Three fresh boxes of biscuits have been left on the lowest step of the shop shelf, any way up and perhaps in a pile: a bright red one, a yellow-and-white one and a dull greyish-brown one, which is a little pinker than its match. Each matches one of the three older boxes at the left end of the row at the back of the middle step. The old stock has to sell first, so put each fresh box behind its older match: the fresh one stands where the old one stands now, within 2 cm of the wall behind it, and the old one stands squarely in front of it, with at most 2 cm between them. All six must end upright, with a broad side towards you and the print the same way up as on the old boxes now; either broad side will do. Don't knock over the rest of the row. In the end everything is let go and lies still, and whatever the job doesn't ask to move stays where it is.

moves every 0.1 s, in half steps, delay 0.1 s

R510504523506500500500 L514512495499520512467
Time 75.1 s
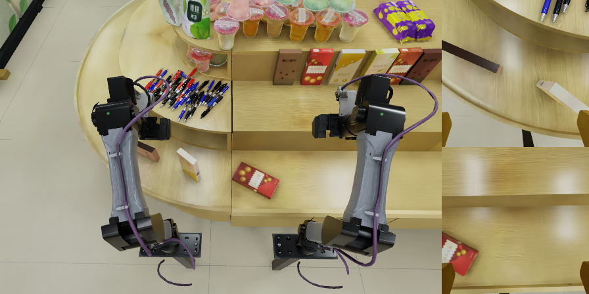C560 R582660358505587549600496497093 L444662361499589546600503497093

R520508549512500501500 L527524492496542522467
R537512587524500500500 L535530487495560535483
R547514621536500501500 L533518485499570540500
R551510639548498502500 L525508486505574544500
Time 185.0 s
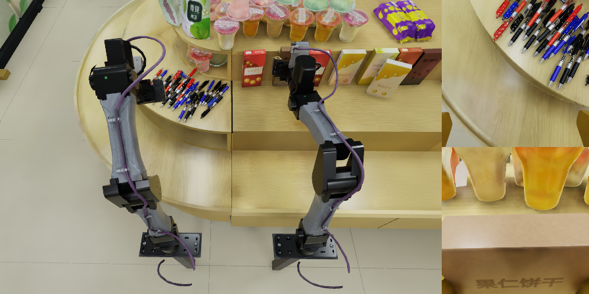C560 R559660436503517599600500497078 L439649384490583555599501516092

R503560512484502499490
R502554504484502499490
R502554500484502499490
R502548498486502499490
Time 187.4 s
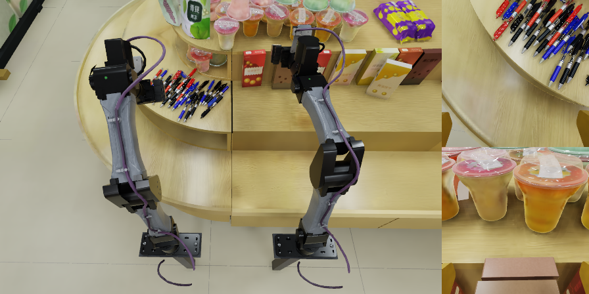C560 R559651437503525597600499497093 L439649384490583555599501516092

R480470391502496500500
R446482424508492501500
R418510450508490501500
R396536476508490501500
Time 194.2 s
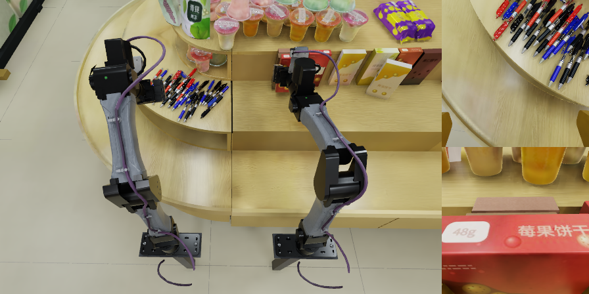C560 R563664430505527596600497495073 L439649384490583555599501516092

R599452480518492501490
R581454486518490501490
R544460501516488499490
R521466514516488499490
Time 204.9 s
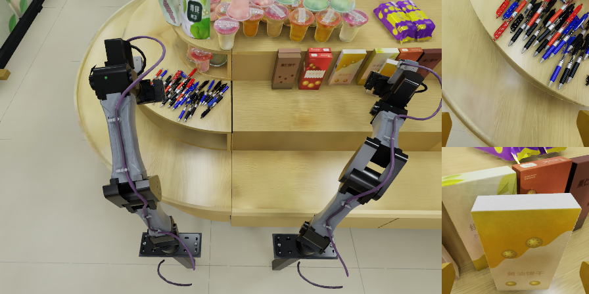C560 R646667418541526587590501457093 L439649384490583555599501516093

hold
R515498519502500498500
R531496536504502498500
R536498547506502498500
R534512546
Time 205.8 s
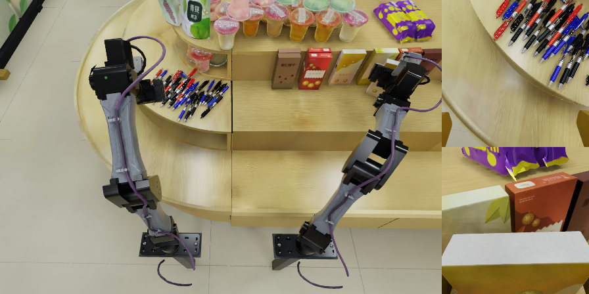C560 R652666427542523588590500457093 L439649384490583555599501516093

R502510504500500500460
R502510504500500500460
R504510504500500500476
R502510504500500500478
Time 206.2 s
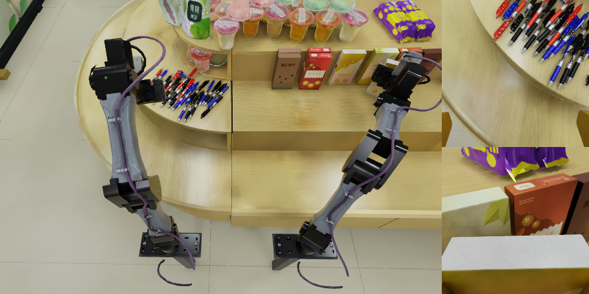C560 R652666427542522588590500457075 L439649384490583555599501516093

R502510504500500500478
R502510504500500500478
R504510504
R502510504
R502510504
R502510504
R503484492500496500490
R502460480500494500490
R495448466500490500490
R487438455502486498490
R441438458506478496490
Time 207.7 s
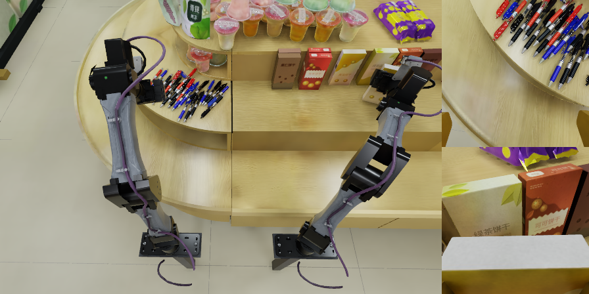C560 R644666420531528591594502467075 L439649384490583555599501516093

R324444503517452489490
R375444516519464489490
R416446528519472489490
R457448539519480490490
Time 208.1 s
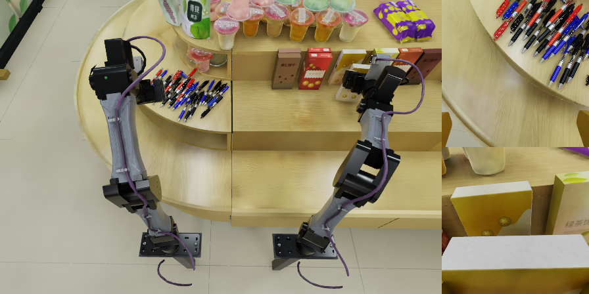C560 R620665424512527596599502487075 L439649384490583555599501516093

R482454548517482491490
R493460541515486493490
R490470525512488493490
R485472509510490495490
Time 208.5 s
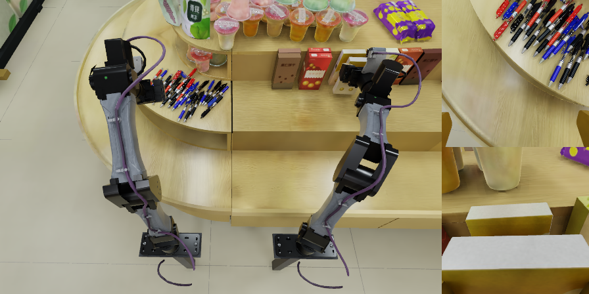C560 R619664430507524597600501493075 L439649384490583555599501516093

R486466505512492495490
R486466505512492495490
R486468505512492495490
R486468505512492495490
R486468505512492495490
R488468505512492495490
R488468505512494495490
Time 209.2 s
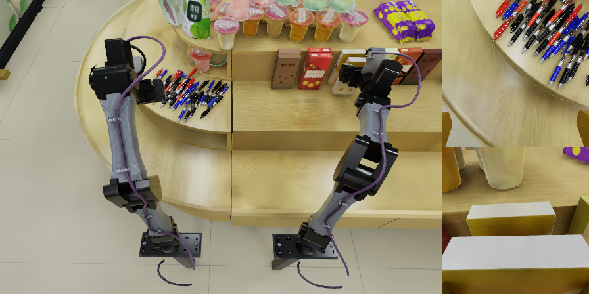C560 R618663430506524597600501494075 L439649384490583555599501516093

R490470505510494495490
R490472503510496495490
R490472503510496495490
R492474503508496495490
R490474503508496495490
R490474503508496495490
R490476503508496495490
R490474503508496495490
R490476503508496495490
R490474503508496495490
R490474503508496495490
R490474503508496495490
R490476503508496495490
R490474503508496495490
R492476503508496495490
R492476503508496495490
R490476503508496495490
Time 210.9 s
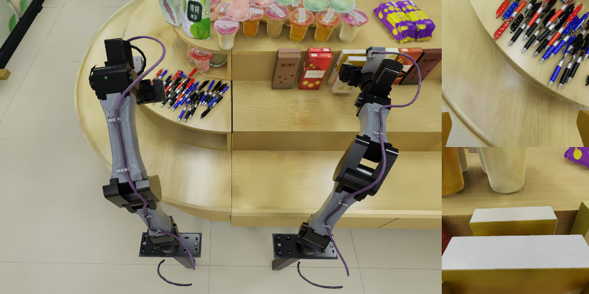C560 R618662430505522597600501495075 L439649384490583555599501516093

R492476503508496495490
R492478503508496495490
R492478503508496497490
R489482519502494500490
R487486537494492502490
R494502547492494503490
R497530542490494505490
R498560524485496507490
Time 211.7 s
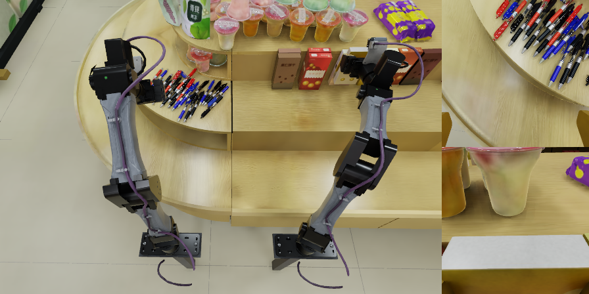C560 R618657436504519598600499496075 L439649384490583555599501516093

R499568512483498507490
R496554504485498507490
R494536500490498505490
R494526498492498503490
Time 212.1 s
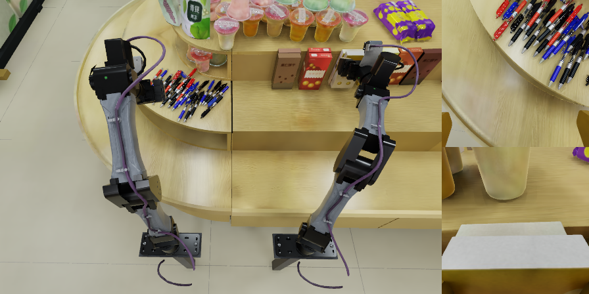C560 R619664438503525597600501497075 L439649384490583555599501516093

R494524498492498503490
R498524496492498503490
R502524496492498503490
R502524496492498505520
R502524496494498504520
R500524496494498504516
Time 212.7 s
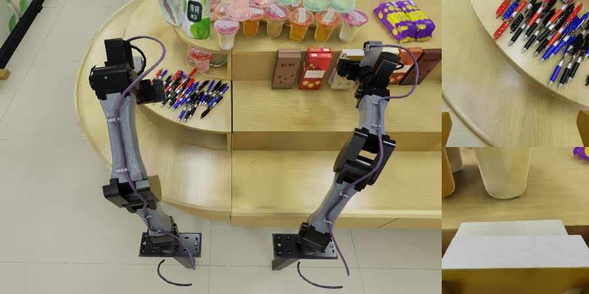C560 R619664438503525597600501497085 L439649384490583555599501516093

R500524496494498504500
R500524496494498502500
R500524496494498502500
R500524498494498502500
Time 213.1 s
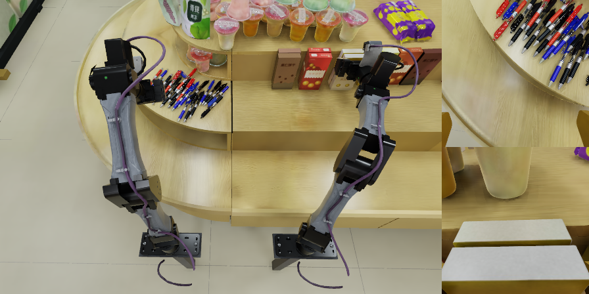C560 R618664438502525597600501497093 L439649384490583555599501516093

R500524496494498502500
R500490496494498502500
R500458496494498502500
R500424496494498502500
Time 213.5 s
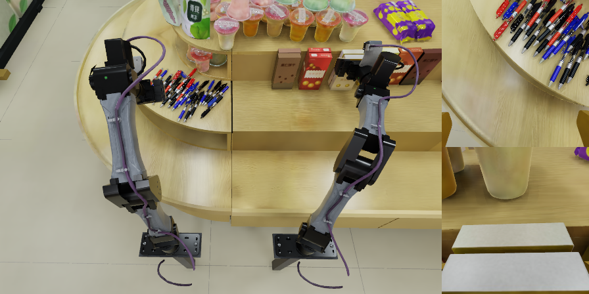C560 R618663438502525597600501498093 L439649384490583555599501516093

R498412494492498505500
R492452477486498507500
R489502461479498510500
R474546426473500512500
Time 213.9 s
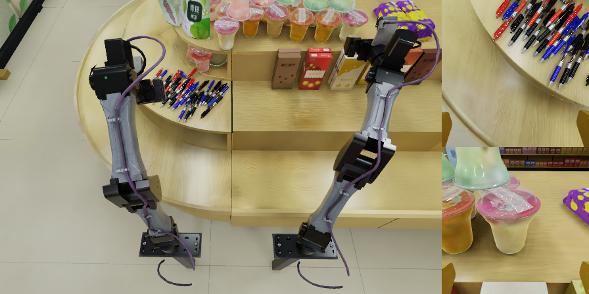C560 R618641438502517598600498498093 L439649384490583555599501516093

R455536389475500510500
R427500359482500505500
R409454353492500497500
R393444360496502494500
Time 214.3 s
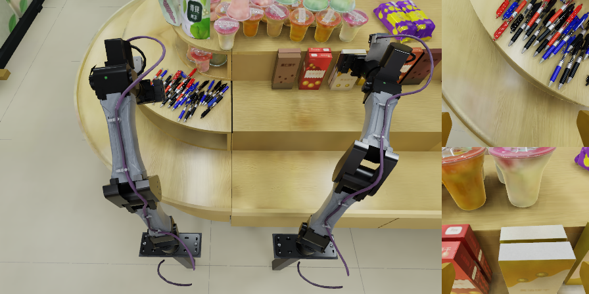C560 R611650425500531595600504498093 L439649384490583555599501516093

R384462370490502495500
R391496388484504497500
R408518399478508500500
R437532415478510502500
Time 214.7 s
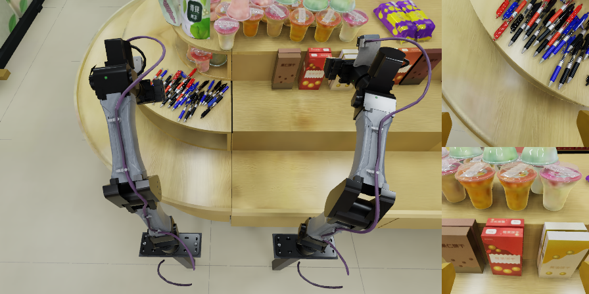C560 R592637406499527596600499502093 L439649384490583555599501516093

R452534427478512504500
R480534447482512503500
R495534462484512505500
R506536473486510505500
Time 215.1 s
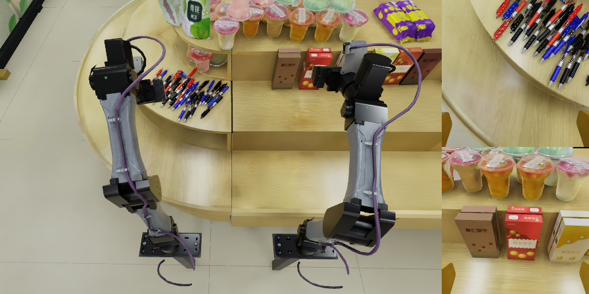C560 R583636399500531595600497501093 L439649384490583555599501516093

R506534477486508507500
R504530478488508507500
R502526478490508507500
R502526478490506505500
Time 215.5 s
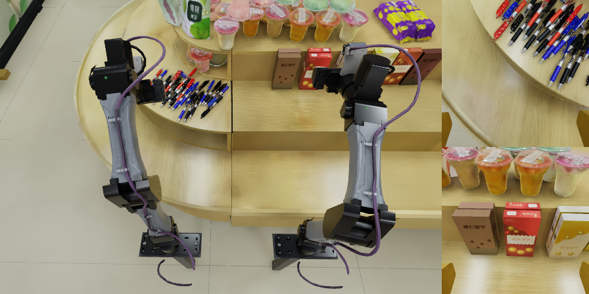C560 R583637398501532595600497500093 L439649384490583555599501516093

R502526478490506505500
R502526478490506505500
R502524478490506505500
R502526478490506505500
R502524478490506505500
R500524478490506505500
R500524478490506505500
R500524478490506505500
R500524480490506505500
R500522480492506505500
R501520482492504505500
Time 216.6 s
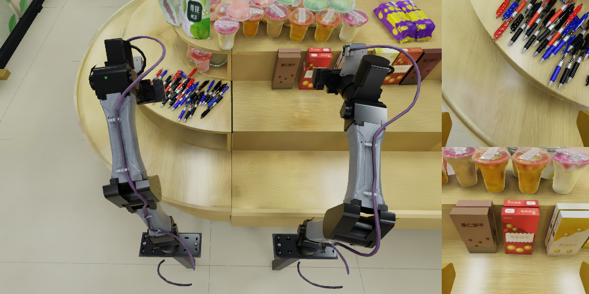C560 R584638398502534594600497499093 L439649384490583555599501516093

R499516482494504504500
R499512482494502504500
R499512484496502504500
R499510484496502504500
R499510484496502504500
R499508484496502504500
R499508484496502504500
R499508484496502504500
R499508484496502504500
R499508484496504504500
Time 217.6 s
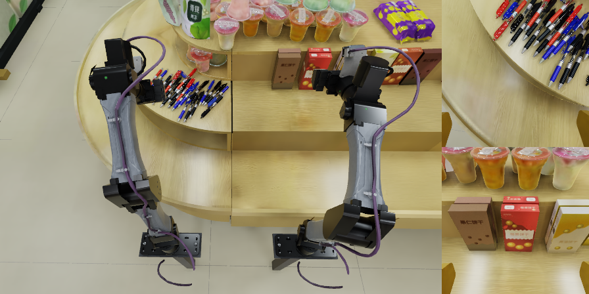C560 R584639398502535594600498498093 L439649384490583555599501516093

R499508486
R501508492
R502510496
R502510496
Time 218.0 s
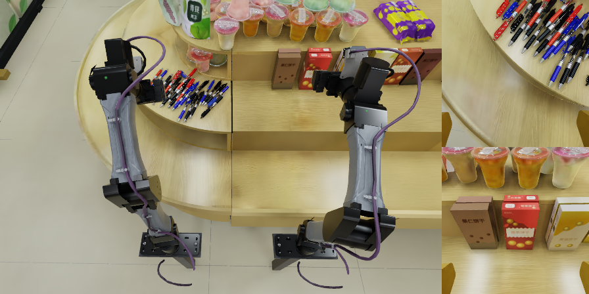C560 R584639396503535594600499498093 L439649384490583555599501516093

R502510496
R502510496
R502508496
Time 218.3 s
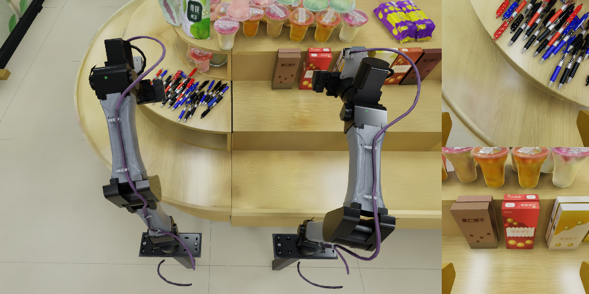C560 R584639396503535594600499498093 L439649384490583555599501516093

done
